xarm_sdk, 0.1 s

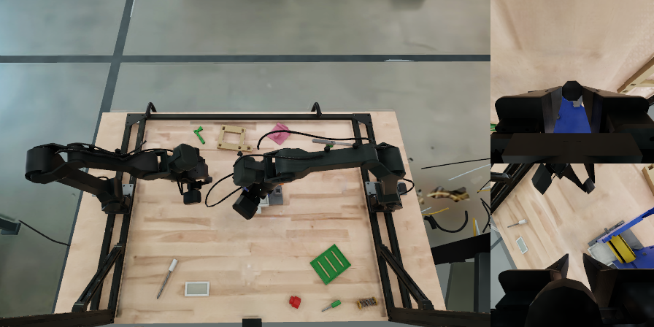R -22 12 160, -7 39 -92, 82 -50 -27, 22. L 76 156 72, 15 -59 -79, 99 8 13, 22. Camera -302 28 1027, 42 -1 -91, 0 -100 1
right.set_servo_cartesian([-22.1, 11.5, 159.7, -163.6, -16.5, 54.1])
right.set_gripper_position(233)
left.set_servo_cartesian([76.2, 155.9, 72.1, 171.0, 36.6, 89.0])
left.set_gripper_position(232)

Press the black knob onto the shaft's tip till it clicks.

right.set_gripper_position(237)
left.set_servo_cartesian([74.0, 146.1, 71.4, 171.8, 39.7, 89.5])
left.set_gripper_position(0)
